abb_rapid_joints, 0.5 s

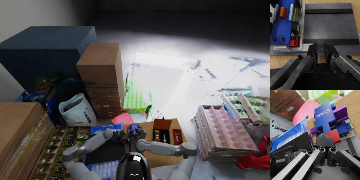R joints -6 55 -56 115 112 19 67, 497 7 248, 67 21 -71, -21 -87 -45, 0. L joints 8 -44 55 -81 -30 9 44, 458 76 105, 3 -64 -77, -100 -4 -1, 16. Camera -68 -8 1436, 71 1 -71, 1 -100 0
T_ROB_R: MoveAbsJ [-6.2,55.2,-55.9,114.5,111.6,19.5,67.2], vmax, fine, tool0;
T_ROB_R: g_MoveTo 0.0;
T_ROB_L: MoveAbsJ [8.1,-44.4,54.7,-81.3,-29.8,9.0,43.7], vmax, fine, tool0;
T_ROB_L: g_MoveTo 16.1;

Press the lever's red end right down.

T_ROB_L: MoveAbsJ [7.4,-45.8,54.5,-78.6,-29.8,8.5,44.5], vmax, fine, tool0;
T_ROB_L: g_MoveTo 7.4;
